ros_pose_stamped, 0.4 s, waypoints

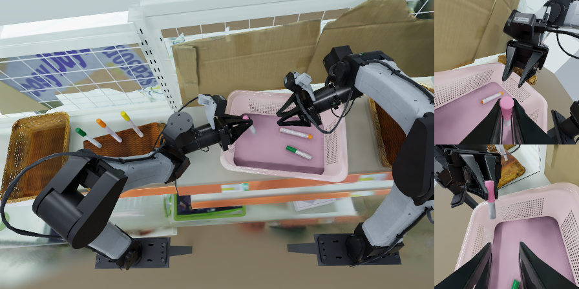R 331 -124 154, -13 85 -51, 93 -7 -36, 33. L 317 -27 165, 34 -94 -8, -78 -33 53, 13. Camera 10 11 760, 38 6 -92, -2 -100 -7
right_pose: {position: {x: 0.3309, y: -0.1244, z: 0.1541}, orientation: {x: -0.694, y: -0.524, z: -0.235, w: 0.435}}
right_gripper: {position: 0.0335}
left_pose: {position: {x: 0.3175, y: -0.0272, z: 0.1645}, orientation: {x: 0.695, y: -0.239, z: 0.429, w: 0.526}}
left_gripper: {position: 0.0126}

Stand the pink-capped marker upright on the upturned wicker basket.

right_pose: {position: {x: 0.3501, y: -0.1518, z: 0.1307}, orientation: {x: -0.781, y: -0.561, z: -0.169, w: 0.215}}
right_gripper: {position: 0.0344}
left_pose: {position: {x: 0.3082, y: 0.0753, z: 0.1681}, orientation: {x: 0.781, y: -0.105, z: 0.521, w: 0.328}}
left_gripper: {position: 0.0000}
